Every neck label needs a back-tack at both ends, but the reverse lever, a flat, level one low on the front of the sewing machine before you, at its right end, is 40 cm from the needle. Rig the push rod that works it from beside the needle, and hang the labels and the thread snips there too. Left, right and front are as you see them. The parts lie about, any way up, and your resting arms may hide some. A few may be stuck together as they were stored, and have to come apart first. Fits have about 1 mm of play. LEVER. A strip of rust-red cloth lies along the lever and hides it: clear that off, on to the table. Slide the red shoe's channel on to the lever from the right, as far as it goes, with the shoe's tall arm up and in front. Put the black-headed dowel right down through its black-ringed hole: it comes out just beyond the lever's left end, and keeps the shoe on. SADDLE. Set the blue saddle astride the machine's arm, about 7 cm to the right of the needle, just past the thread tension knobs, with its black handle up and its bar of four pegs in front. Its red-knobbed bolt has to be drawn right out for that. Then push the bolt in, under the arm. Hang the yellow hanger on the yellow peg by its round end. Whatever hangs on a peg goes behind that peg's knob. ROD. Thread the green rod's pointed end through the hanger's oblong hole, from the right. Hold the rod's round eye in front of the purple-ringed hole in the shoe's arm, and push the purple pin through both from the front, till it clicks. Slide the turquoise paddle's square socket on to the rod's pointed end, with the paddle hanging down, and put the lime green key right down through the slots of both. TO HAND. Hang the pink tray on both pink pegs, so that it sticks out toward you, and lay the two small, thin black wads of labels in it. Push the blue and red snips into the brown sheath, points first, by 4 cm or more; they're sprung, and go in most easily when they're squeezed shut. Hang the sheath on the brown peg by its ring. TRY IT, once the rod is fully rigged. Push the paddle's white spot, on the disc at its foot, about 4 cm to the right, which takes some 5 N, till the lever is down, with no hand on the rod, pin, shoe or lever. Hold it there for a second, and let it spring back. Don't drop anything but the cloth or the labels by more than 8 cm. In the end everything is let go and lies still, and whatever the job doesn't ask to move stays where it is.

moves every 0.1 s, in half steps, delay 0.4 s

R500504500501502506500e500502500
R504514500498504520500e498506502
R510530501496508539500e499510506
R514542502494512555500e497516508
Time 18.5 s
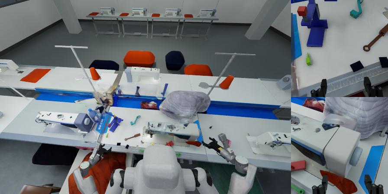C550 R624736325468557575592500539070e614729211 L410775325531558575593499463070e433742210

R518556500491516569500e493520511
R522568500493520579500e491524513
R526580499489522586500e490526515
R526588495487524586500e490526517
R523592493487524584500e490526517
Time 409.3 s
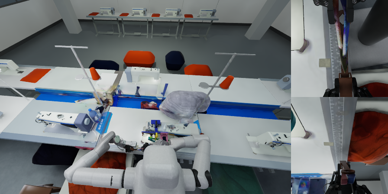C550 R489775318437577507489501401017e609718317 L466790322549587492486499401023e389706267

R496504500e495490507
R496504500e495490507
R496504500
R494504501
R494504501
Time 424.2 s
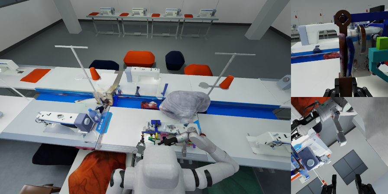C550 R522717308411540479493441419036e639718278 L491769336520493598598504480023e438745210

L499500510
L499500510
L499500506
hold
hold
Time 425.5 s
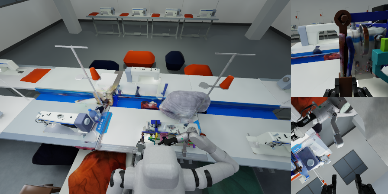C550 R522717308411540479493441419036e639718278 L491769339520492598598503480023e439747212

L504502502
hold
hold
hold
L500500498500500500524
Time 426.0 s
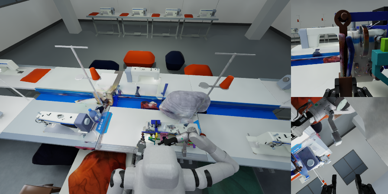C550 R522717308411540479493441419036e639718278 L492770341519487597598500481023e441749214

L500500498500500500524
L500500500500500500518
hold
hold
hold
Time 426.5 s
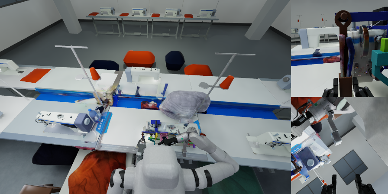C550 R522717308411540479493441419036e639718278 L492770341518487597598500481042e441750214

hold
L499502488
L495504476
L495506474
L495504476
L496504478
L496504480
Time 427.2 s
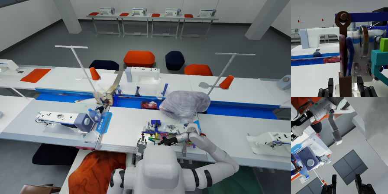C550 R522717308411540479493441419036e639718278 L492770338518487597598500481045e441749213

L496504486
L497504488
L496502486
L496504486
L497504488
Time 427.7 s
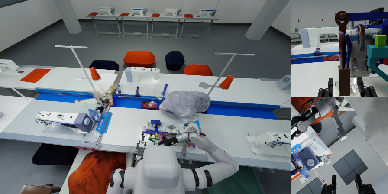C550 R522717308411540479493441419036e639718278 L491771334518487597598500481045e439746210

L497502490
L497502490
L497502490
L497502492
L497502492
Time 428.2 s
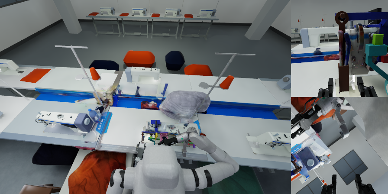C550 R522717308411540479493441419036e639718278 L491771331518487597598500481045e439744209

L497502492
L497504490
L497504490
L497504492
L495502492
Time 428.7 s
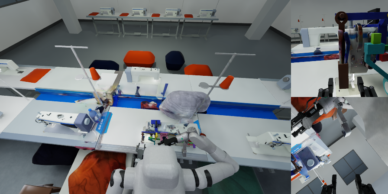C550 R522717308411540479493441419036e639718278 L491771329518487597598500481045e438742208

L495502492
L497502494
L498502496
hold
hold
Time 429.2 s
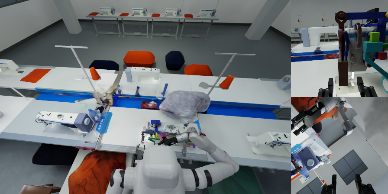C550 R522717308411540479493441419036e639718278 L490772326519487597598500481045e438741207

hold
hold
hold
hold
hold
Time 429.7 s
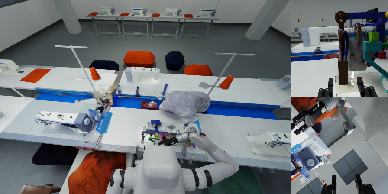C550 R522717308411540479493441419036e639718278 L490772326519487597598500481045e438741207

hold
hold
hold
hold
hold
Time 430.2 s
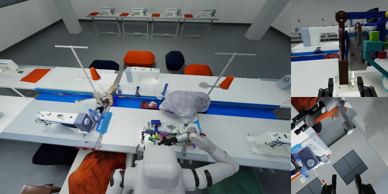C550 R522717308411540479493441419036e639718278 L490772326518487597598500481045e438741207

hold
hold
hold
hold
hold
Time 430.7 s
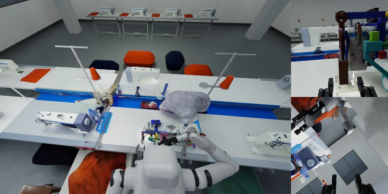C550 R522717308411540479493441419036e639718278 L490772326518487597598500481045e438741207

done
